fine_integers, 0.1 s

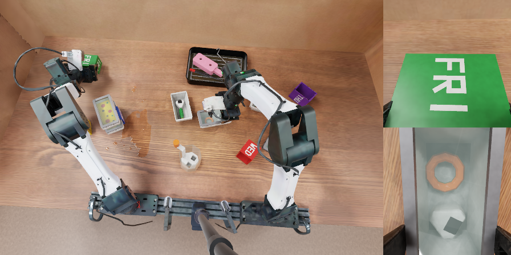R 362 -72 63, -2 22 -98, 97 25 4, 70. L 557 518 57, 88 -1 -48, -1 -100 0, 81. Camera -19 39 858, 37 1 -93, 6 -100 1
36182,-7176,6338,-18182,-23703,-2440,7010,55709,51794,5673,26953,-159,16035,8076

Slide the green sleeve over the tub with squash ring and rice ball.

36070,-7251,6562,-18095,-23824,-2432,6776,55719,51801,5687,26951,-163,16047,3986
